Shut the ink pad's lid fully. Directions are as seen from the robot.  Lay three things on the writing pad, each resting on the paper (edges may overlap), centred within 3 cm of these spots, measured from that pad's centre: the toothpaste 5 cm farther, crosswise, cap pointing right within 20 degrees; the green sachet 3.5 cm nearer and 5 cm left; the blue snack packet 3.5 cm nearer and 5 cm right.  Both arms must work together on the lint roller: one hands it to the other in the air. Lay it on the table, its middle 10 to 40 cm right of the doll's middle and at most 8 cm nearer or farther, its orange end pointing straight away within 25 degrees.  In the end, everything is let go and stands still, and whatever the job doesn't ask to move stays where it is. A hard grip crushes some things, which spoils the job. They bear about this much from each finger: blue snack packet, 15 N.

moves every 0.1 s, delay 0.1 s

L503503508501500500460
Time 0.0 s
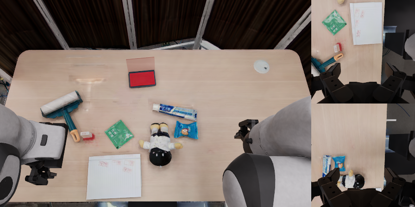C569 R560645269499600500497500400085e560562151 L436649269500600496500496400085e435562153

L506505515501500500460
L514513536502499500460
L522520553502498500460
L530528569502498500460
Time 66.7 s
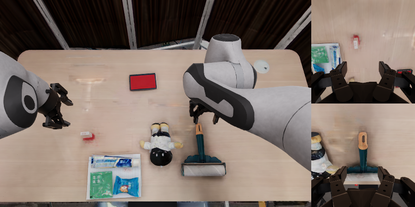C569 R551690306499591458600501499060e567567233 L431668306517599500499500600061e441554201

hold
hold
hold
hold
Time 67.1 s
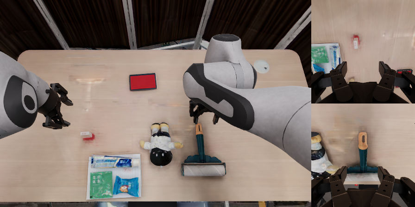C569 R551690306499591458600501499060e567567233 L431668306517599500499500600061e441554201

hold
hold
hold
hold
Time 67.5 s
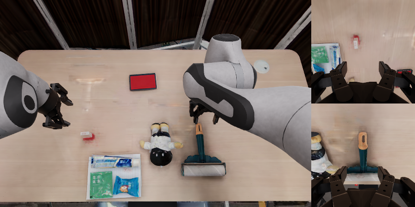C569 R551690306499591458600501499060e567567233 L431668306517599500499500600061e441554201

done
